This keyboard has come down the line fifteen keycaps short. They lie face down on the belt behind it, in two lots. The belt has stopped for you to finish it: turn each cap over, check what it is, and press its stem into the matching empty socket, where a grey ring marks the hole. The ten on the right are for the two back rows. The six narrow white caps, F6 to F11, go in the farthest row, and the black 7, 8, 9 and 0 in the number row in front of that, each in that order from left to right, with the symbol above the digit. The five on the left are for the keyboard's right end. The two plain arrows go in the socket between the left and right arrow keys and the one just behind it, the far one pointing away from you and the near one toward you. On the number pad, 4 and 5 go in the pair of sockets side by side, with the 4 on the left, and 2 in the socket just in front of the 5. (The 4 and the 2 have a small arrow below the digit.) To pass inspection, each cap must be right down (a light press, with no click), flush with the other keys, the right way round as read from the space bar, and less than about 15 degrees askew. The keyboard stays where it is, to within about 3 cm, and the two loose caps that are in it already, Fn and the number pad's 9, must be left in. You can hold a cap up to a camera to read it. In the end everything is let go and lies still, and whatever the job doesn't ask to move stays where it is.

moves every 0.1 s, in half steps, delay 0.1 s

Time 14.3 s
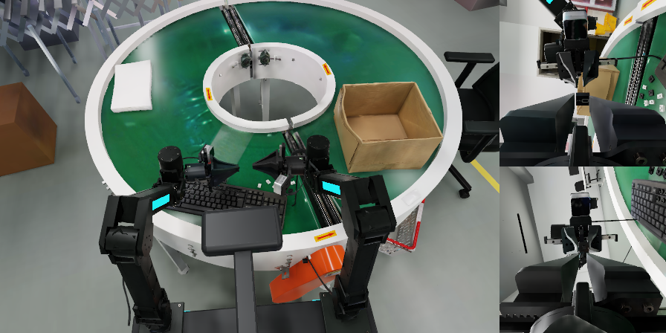C555 R495691383400505506504597476010 L483692381598507519496598482015

R544554526410550476500 L467568515443454533490
R544556526410550474500 L469566513442456537490
R544558526412552472500 L471566513444458543490
R546560524414556470500 L471566511446460545490
R544560522417558466500 L471566507447462550490
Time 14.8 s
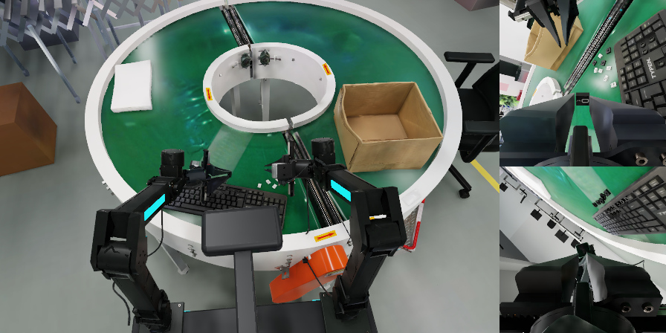C555 R505704389412538530498558419010 L476706385579547540485577439015

R542562520419558465500 L471568505447462552490
R542566520423560461500 L472570503447466556490
R543570516425560457500 L470570501449468560490
R543570514430562450500 L470570497450472562490
R543570512435562446500 L472570494450474564490
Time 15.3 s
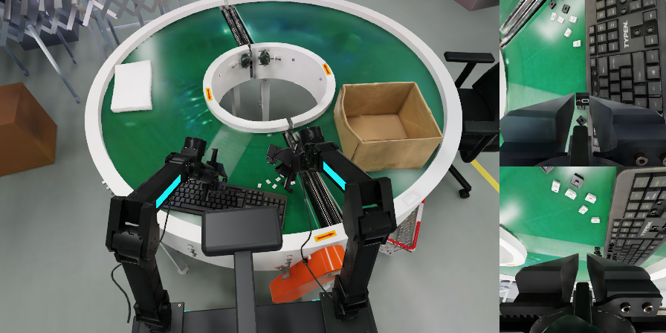C555 R514718395447580528465509407010 L471721389539587530479540411015

R539572508441558441500 L475562490455480558490
R538572503447556437500 L477554486461484553490
R526560496462542450500 L479542484475490536490
R521548492473530461500 L483536486484492523490
R512524495488516481500 L489520489491496511490
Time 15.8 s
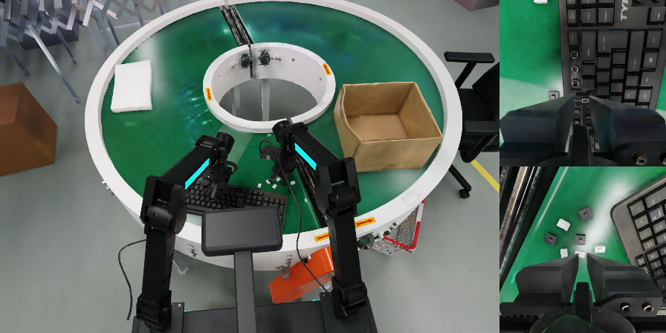C555 R521734398494600503432499427010 L469734389502600507480507402015

R506508497495506491500 L493508493495498506490
R504498498 L493500493
L493500493
L495500493
L495500493
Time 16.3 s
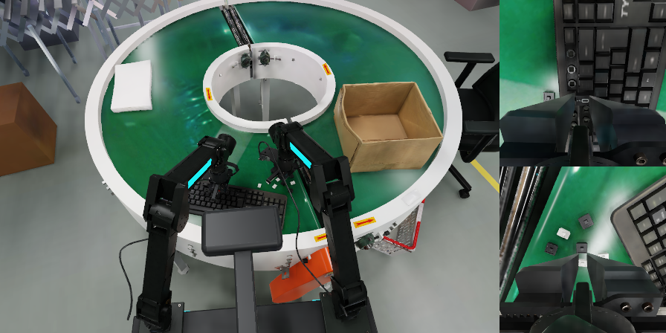C555 R522736397500600500429500430010 L468736388500600505480505402015

L494500495
L496500498
hold
hold
hold
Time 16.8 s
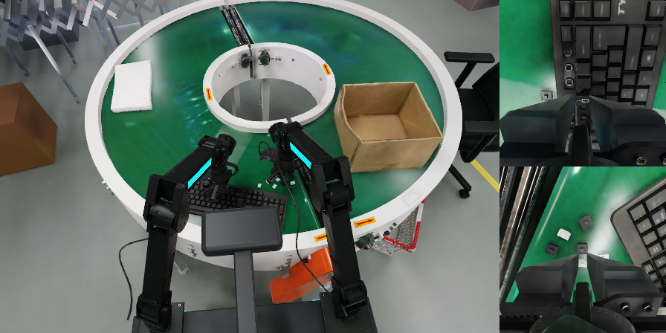C555 R522736397500600500429500430010 L468735388498600504480504402015

R500508500 L498508500
R500514502 L498516500500498500490
R498520502 L498516500
R498520502 L498510500
R500514502 L498504502
R500510502 L498504502
R500510500 L498504502
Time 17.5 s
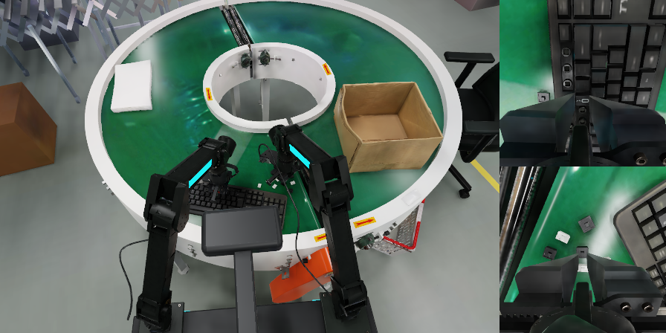C555 R522740397500600499429500430010 L467737388498600504481504402015

R500510500 L500506500
R498510500 L500506500
R498508502 L500504500
R498508502
R500506500 L500506500
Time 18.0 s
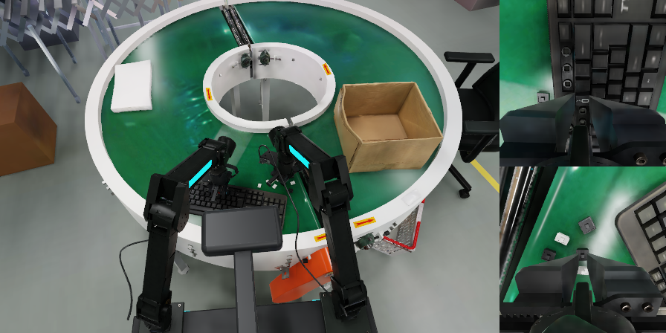C555 R522741397500600499428500430010 L467738388498600504481504402015

R500504500 L500508500
L500506500
hold
hold
hold
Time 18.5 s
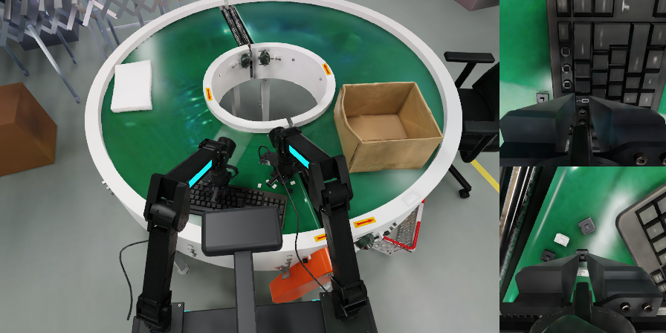C555 R522742397500600499428500430010 L467739388498600504481504402015

hold
hold
R500500500500500500490 L500502500500500500514
R500500500500500500490 L500502500500500500505
hold
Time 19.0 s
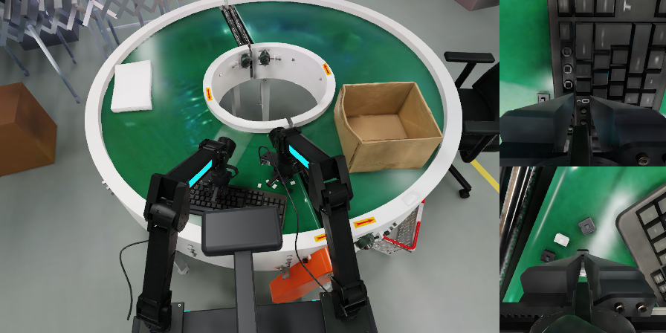C555 R522742397500600499428500430003 L467739388499600506481505402020

L499502492
L501500494
L498500496
L498500496
R498482500 L500496496
R498462500502500502497 L500492496
R491432493510506525497 L500488496
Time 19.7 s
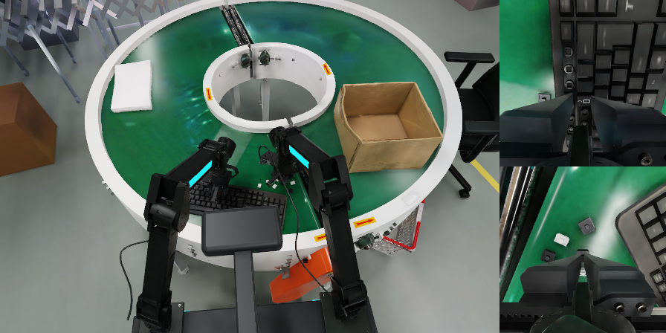C555 R522741397500600499428500430003 L467739388498600505481505402019

R481410488518512548497 L500486498
R463390483525516577497 L502472500507502491500
R446380477528516591497 L504458502514506483500
R433370468527508601497 L509436507534516461500
R425366465527502605497 L517420516555526443500
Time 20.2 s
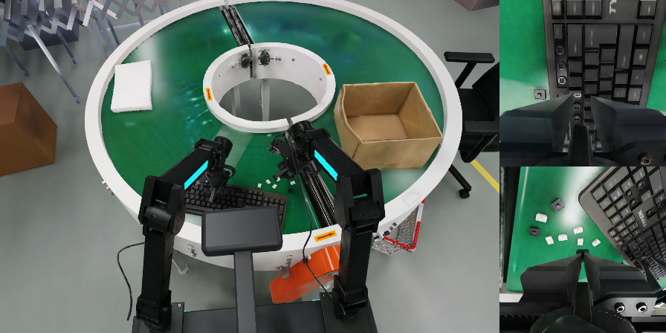C555 R516716390449584518429471436003 L467733384508599509480510403019

R424364457523492604497 L524404520570534432506
R424360453523486604497 L532396521576540431506
R432368454520480590497 L537392515580546433500
R440376456519478578497 L537386509584550435500
R449394459519478562497 L538382503588552440500
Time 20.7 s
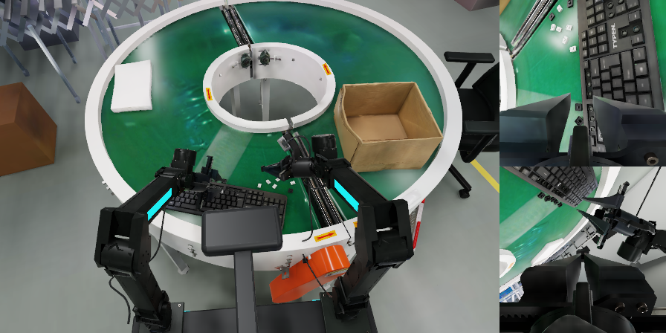C555 R501692380407530521464440428004 L470718383556572539477560423025

R455406462517480552497 L536378497590554442500
R461412464516480544497 L535378491591554448500
R463416463514480541497 L531378485590554454500
R471430465511484533497 L526398482575544465500
R477442468510486525497 L520414480563536473500
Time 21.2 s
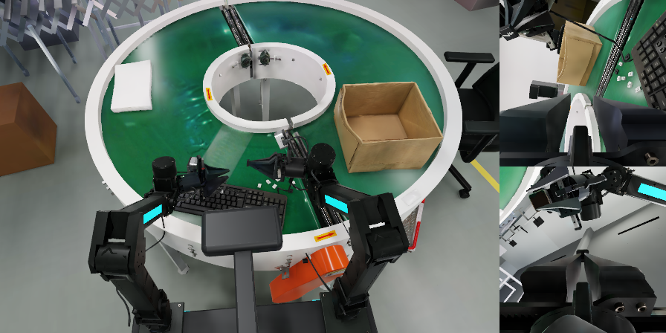C555 R491675373401492508498441419003 L476697381591516537493597475025

R488464481507492515497 L511442485541522486500
R495480491503498508497 L505464488524510496500
R498490500 L501478494514504499500
R498494500 L500482496512504499500
R498496500 L500482496514504499500
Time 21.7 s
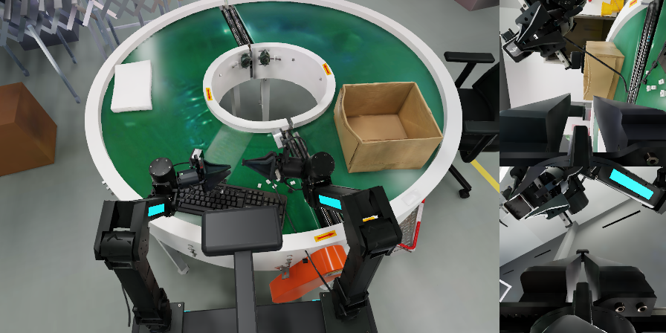C555 R489669369401483503507443418004 L478691379596502529501600492025

R498496500 L500482496514504501500
R500496500 L500486498510502501500
L500490498506500501500
L500494498
hold
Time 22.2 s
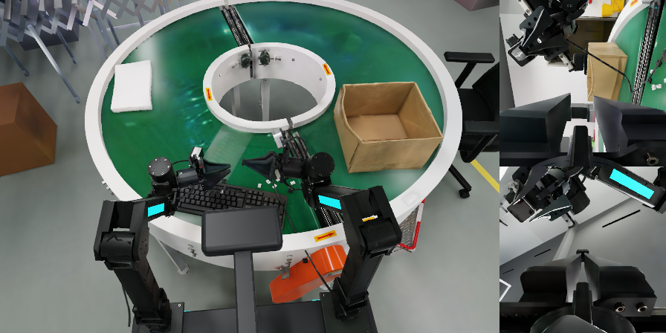C555 R489669369402483503507444418004 L478689379596500528501600497025

hold
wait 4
R502506504476498498497 L506500503504504500500
R501514508452494496497 L512500503510510501500
R503526514424492495497 L518500506516516503500
R503532516408490494497 L526500502518520504500
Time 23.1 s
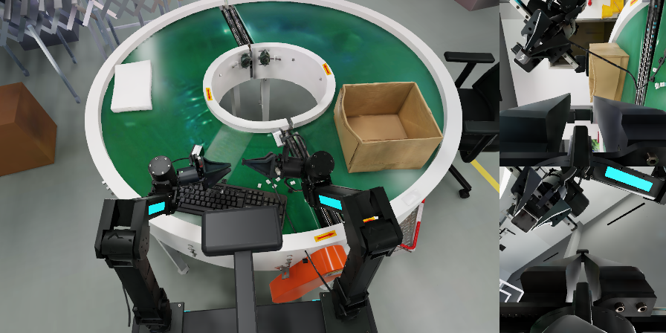C555 R489670370401485504508430429003 L479688380597499525500600502025

R502534518400488493497 L528502500520520504500
R503536516398486495497 L528502500520520504500
R503536516396486495497 L522500500518518504500
R503536514396486495497 L518502500514514503500
R503534514396486493497 L510506499506508503500
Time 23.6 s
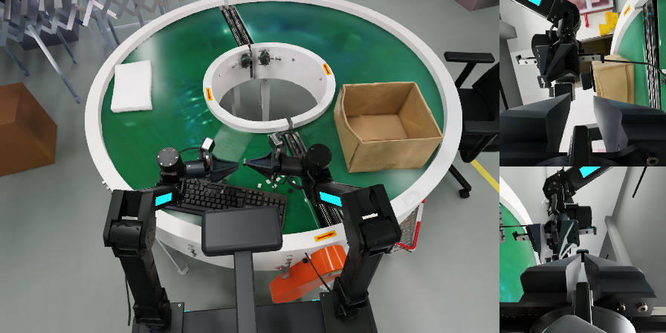C555 R490677374400492505508400499003 L484688380599499510499598518025

R503536512396486493497 L506506499
R501536512396486495497 L502504500
R501538512396486495497
R499534512396486495497
R497532510396486495497
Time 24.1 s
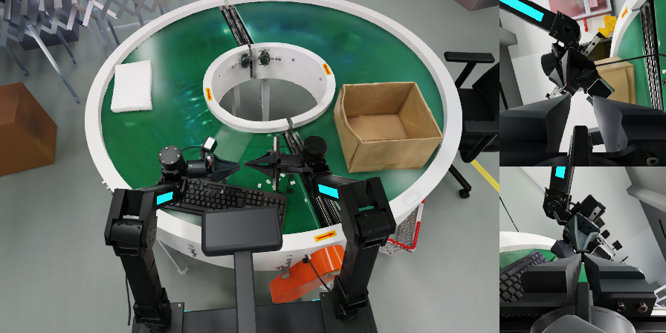C555 R490683378400499500500430571003 L485688380600500508498598520025

R491526505410486496497
R488520501422488497497
R490510497452492498497
R496504496478494498497
R500502496492496499497
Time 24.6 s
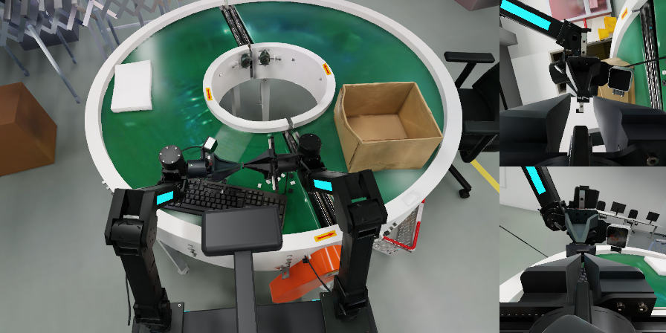C555 R488687380400500494494478597004 L485688380600500508498598519025

R501504494
R501504494
R501504494
R500504496
R500504498
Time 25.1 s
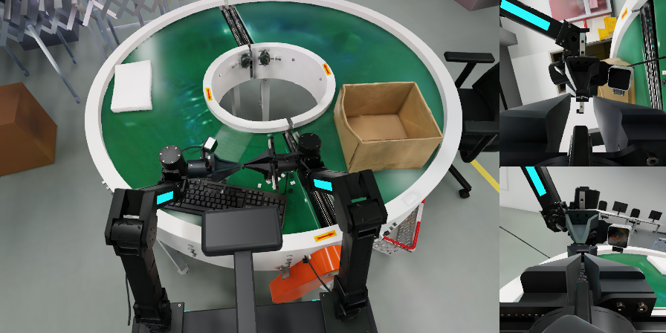C555 R488687380400500493493479598004 L485688380600500508498598519025

hold
hold
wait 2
L506502501
L510502501498498502500
L512500501
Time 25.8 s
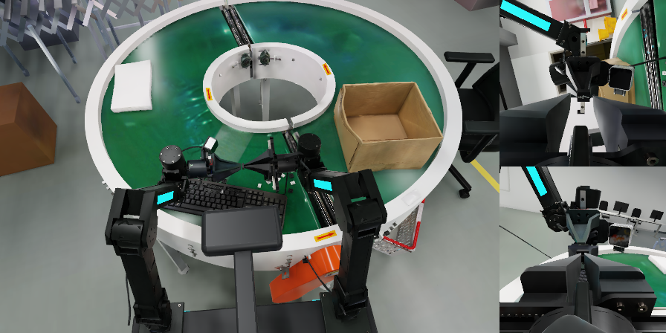C555 R488688380400500492492480598004 L486689380600500507498598519025

L508498503
L504496504
L502496504
L500496504
L500496502
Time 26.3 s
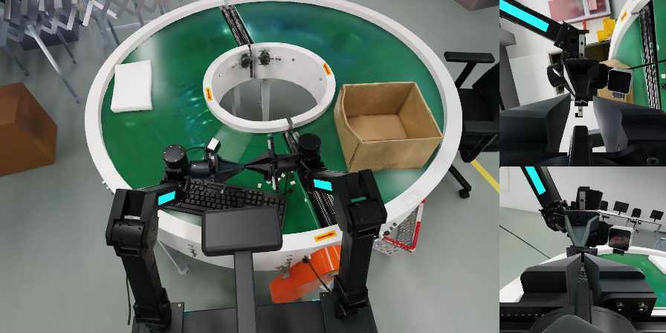C555 R488688380400500492492480598004 L487689380600501507498598518025

L500496502
L500496504
L500498502500500500483
L500498500500500500483
L500498500500500500491
L500500500500500500494
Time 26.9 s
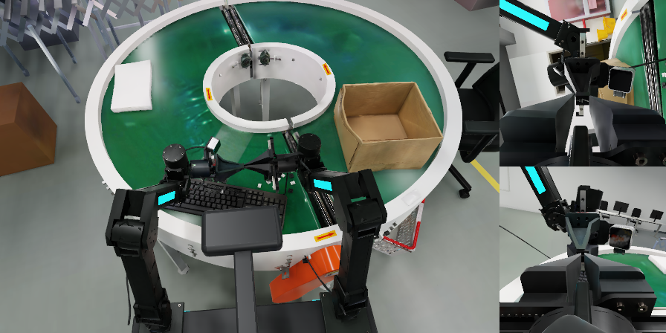C555 R488688380400500492492480598004 L487689380600501508497598518015

L500500500500500500494
L500500500500500500493
R500500500502500500514
R500500500502500500507
hold
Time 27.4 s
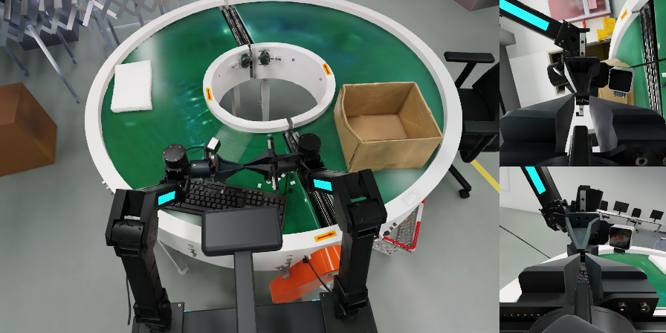C555 R488688380400500492492480598009 L487689380600501508497598518015

hold
hold
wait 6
R516504501502504498500 L486504501494494501490
R534506505504506498500 L474510504488490503490
R555524513515526485500 L459526510469474509490
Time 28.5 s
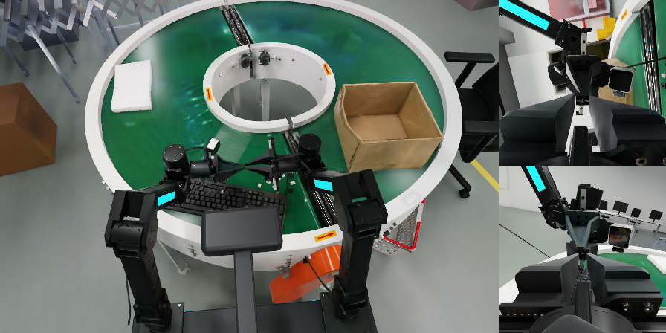C555 R490688380400500493493479598010 L487689380600502509497599516015

R567540516530542475500 L450542516452462516490
R570562520540546451500 L446558517440452523490
R574578527546542434500 L444570519435448528490
R572584522543524418500 L442576519433448534490
R570586520540510407500 L442574519432448538490
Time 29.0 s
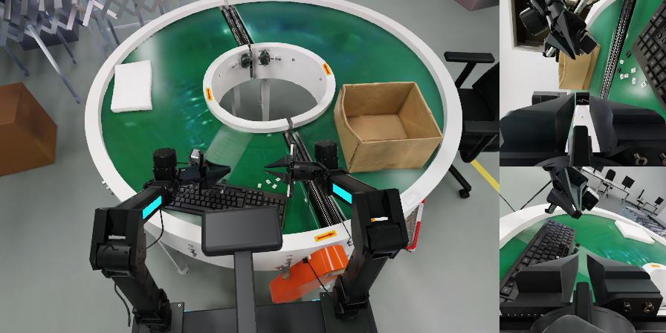C555 R506701385410534528508450586010 L474700384587532539481592467015

R565582514533490403500 L442572517436450544490
R563578510525478402500 L443574513436450546490
R558576507516464405500 L445578511435454550490
R556578503508456406500 L447582507433454552490
R554572503500444412500 L447584503435458556490
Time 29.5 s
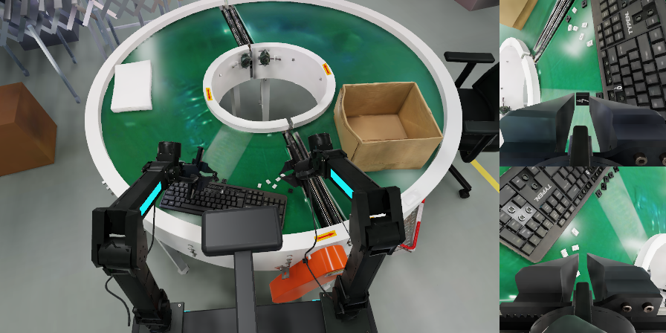C555 R517717388444578527459445573010 L462714389554574540473560425015

R552568501493438417500 L448586499437460559490
R547564496487436425500 L456582494441466557490
R541562494482434430500 L463574491447470554490
R531550493483448448500 L475560488463480537490
R523540492485462465500 L481550486478488522490
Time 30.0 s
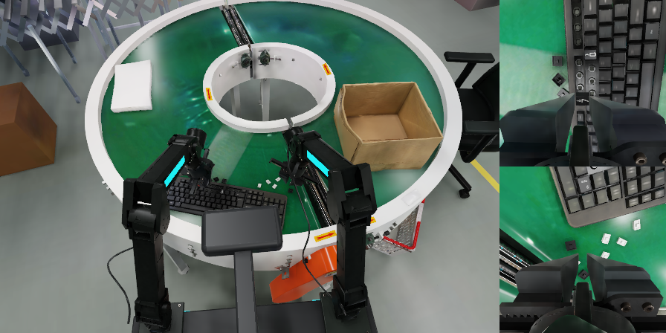C555 R525733390488599505410487541010 L455731392509599511478513403015

R517518493492482481500 L489528487489494511490
R512504497497492490500 L493512493493496505490
R510498499499498494500 L494504495496496504490
R508498499 L495506493496496504490
R508500497 L495508491496496504490
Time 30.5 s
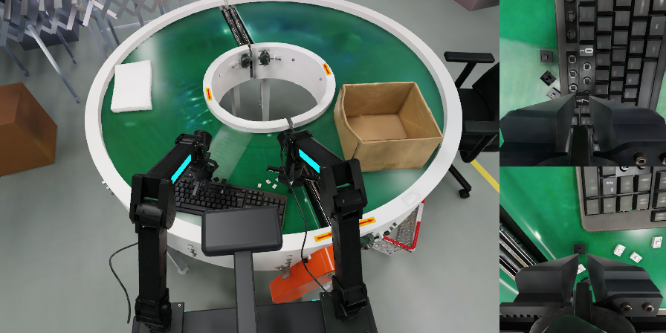C555 R526736389498600500404498529010 L453735392503600506480507402015

R508500499 L495508491496498504490
R506500499 L495506493
R504500500 L497504494
L498502496
hold
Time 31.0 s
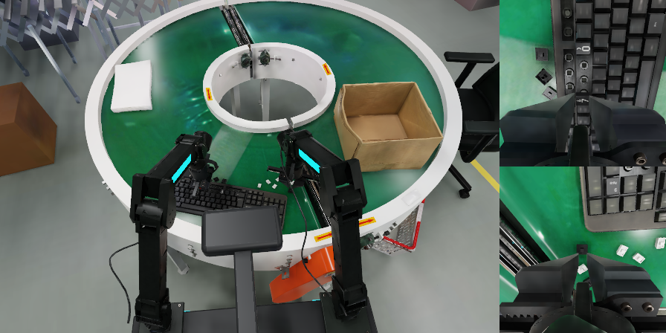C555 R527736389500600499404500529010 L453736391502600504481505402015

hold
hold
R502508500 L500506500
R502514500 L502510502500500498490
R500520500 L502510504
R500520502 L504508504
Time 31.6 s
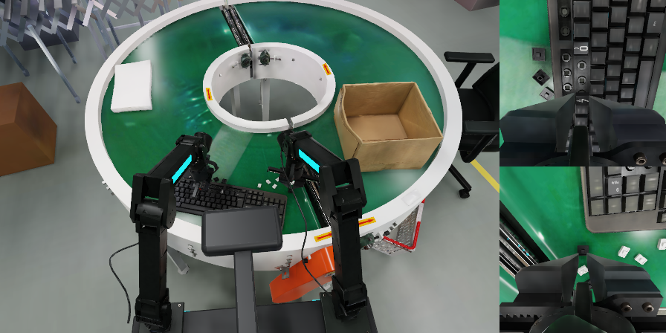C555 R527738389500600499404501529010 L453737390501600504481504402015

R500512502 L504504502
R500510502 L504504502
R500510502 L504504500
R500510500 L504504500
R500510500 L504504500
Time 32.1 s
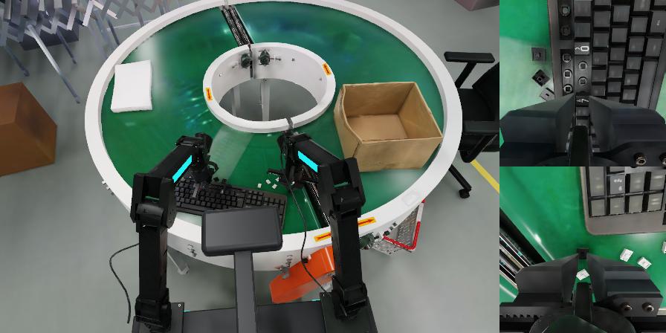C555 R527740389500600499404500529010 L453738391502600504481504402015

R500508500 L502504502
R500508500
R500506500 L502504500
R500506500 L502506500
L502506500
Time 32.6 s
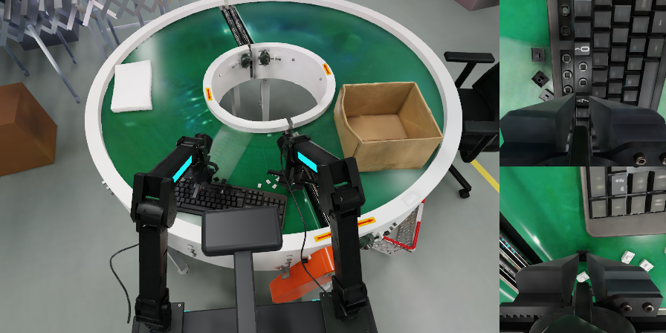C555 R527742389500600499404500529010 L453739391502600504481504402015

L504502502
L502502500
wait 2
L504502500
hold
R500500502500500500490 L502502500498500498514
R500500500500500500490 L500502500498500500505
hold
